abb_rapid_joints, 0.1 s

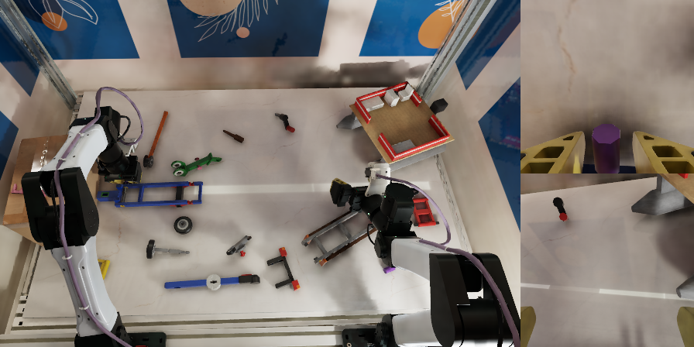R joints -1 88 23 40 -14 6, 383 -265 84, 88 24 -41, 17 -96 -20, 93. L joints 6 132 104 -62 0 8, 434 351 12, -1 0 -100, -1 -100 0, 30. Camera -37 -10 905, 48 -1 -88, -2 -100 0
T_ROB_R: MoveAbsJ [-0.9,87.9,23.5,39.7,-14.5,5.7], vmax, fine, tool0;
T_ROB_R: g_MoveTo 93.0;
T_ROB_L: MoveAbsJ [6.2,131.9,103.8,-62.0,-0.1,7.6], vmax, fine, tool0;
T_ROB_L: g_MoveTo 30.1;

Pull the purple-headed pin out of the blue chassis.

T_ROB_L: MoveAbsJ [6.3,131.9,103.5,-61.7,-0.1,8.1], vmax, fine, tool0;
T_ROB_L: g_MoveTo 0.0;
